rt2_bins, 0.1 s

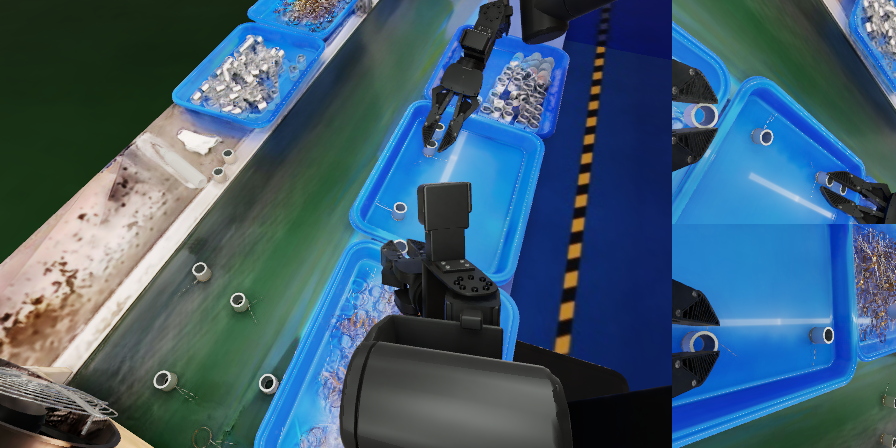R 276 -429 42, 12 70 -71, 99 -17 0, 24. L 274 -124 116, 30 -64 -70, -90 -43 0, 24. Camera 282 142 596, 18 -49 -85, -94 -34 0

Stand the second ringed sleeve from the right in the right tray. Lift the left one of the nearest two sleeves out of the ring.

0 128 128 126 128 128 128 217 128 129 128 128 128 128 223
